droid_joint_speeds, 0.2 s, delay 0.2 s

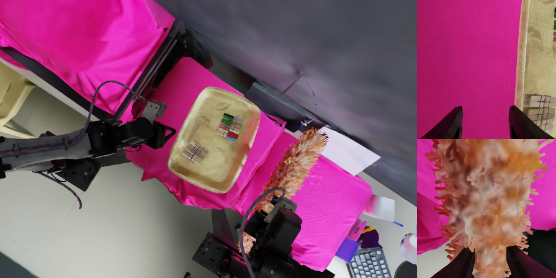R joints 6 56 43 -61 2 6, 189 -297 395, 26 -1 -97, -1 -100 1, 20. L joints -43 85 30 5 0 -57, 250 77 320, 47 -44 -76, 10 -83 55, 36. Camera 264 -54 1208, 3 1 -100, 53 -85 1

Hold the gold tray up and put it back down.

[-0.01, -0.01, 0.00, -0.01, 0.00, -0.01, 1.00, 0.01, 0.00, 0.00, 0.03, 0.01, 0.03, 0.60]
